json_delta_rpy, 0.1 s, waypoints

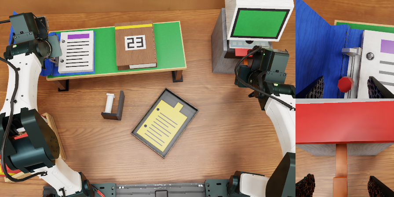R 380 -309 150, 64 -5 -77, -9 -100 0, 59. L 484 360 185, 58 11 -80, 17 -99 -1, 47. Camera 16 22 931, 34 1 -94, -3 -100 -2

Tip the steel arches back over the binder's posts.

{"right": {"position": {"x": 0.6, "y": 0.6, "z": -0.2}, "rotation": {"roll": -0.2, "pitch": -0.4, "yaw": 0.4}, "grip": 0.62}, "left": {"position": {"x": 1.1, "y": 0.1, "z": -18.8}, "rotation": {"roll": -0.5, "pitch": 1.1, "yaw": 0.3}}}
